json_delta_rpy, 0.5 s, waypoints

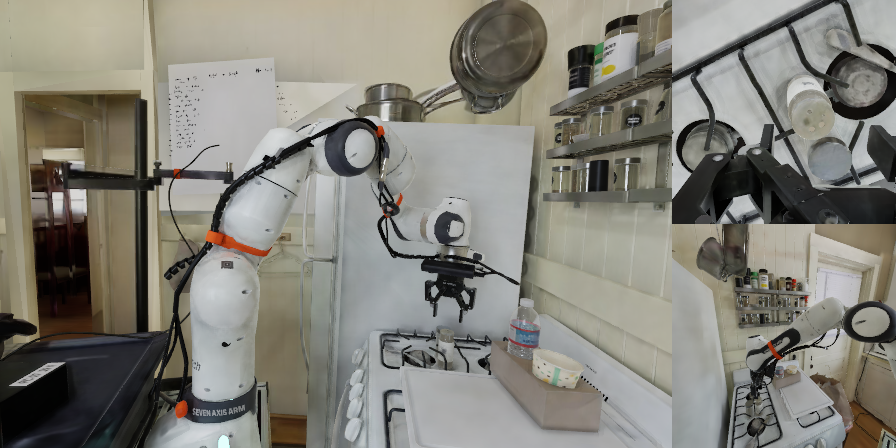R 600 231 149, 0 0 -100, -71 70 0, 69. Camera 65 -615 491, 22 97 -9, 98 -21 4

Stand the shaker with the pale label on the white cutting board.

{"arm": {"position": {"x": 2.1, "y": 0.6, "z": -2.2}, "rotation": {"roll": 0.1, "pitch": 0.2, "yaw": -0.3}}}
